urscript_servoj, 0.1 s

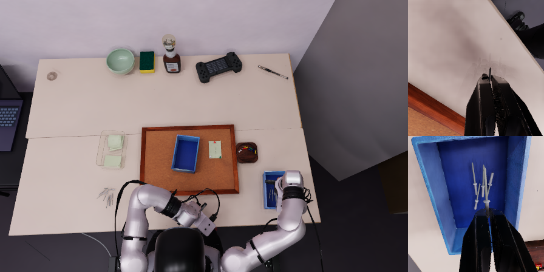R joints -105 -82 119 30 -74 -70 -15, 239 -336 76, 0 1 -100, 12 99 1, 3. L joints -103 14 -97 -24 -52 66 -28, 160 -15 32, -1 1 -100, -74 67 1, 2. Camera 67 -46 1130, 35 -2 -94, -3 -100 1
servoj([-1.8265, -1.4246, 2.0809, 0.5163, -1.2830, -1.2284, -0.2617]) # right
rq_move(244) # right
servoj([-1.8004, 0.2385, -1.6885, -0.4159, -0.9074, 1.1466, -0.4943]) # left
rq_move(248) # left

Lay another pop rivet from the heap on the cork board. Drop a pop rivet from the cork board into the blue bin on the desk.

servoj([-1.6737, -1.3537, 2.0881, 0.6696, -1.1785, -1.1481, -0.2412]) # right
rq_move(255) # right
servoj([-1.8305, 0.2024, -1.8192, -0.3881, -0.7480, 0.9567, -0.5737]) # left
rq_move(255) # left
